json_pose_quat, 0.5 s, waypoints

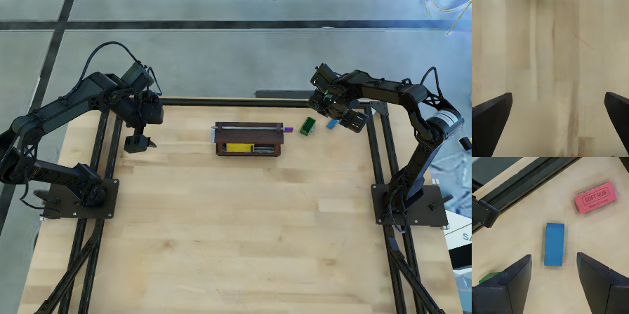R 282 -298 53, 20 -15 -97, -56 -83 2, 39. L 165 273 147, 0 -33 -94, -100 1 0, 79. Camera -311 15 1023, 42 1 -91, 2 -100 0
{"right": {"position": [0.282, -0.298, 0.053], "rotation": [0.045, 0.949, -0.289, 0.117], "gripper": 0.039}, "left": {"position": [0.165, 0.273, 0.147], "rotation": [0.118, 0.693, -0.702, 0.117], "gripper": 0.079}}

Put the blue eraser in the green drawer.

{"right": {"position": [0.290, -0.304, 0.016], "rotation": [0.050, 0.941, -0.313, 0.115], "gripper": 0.040}, "left": {"position": [0.165, 0.272, 0.147], "gripper": 0.080}}
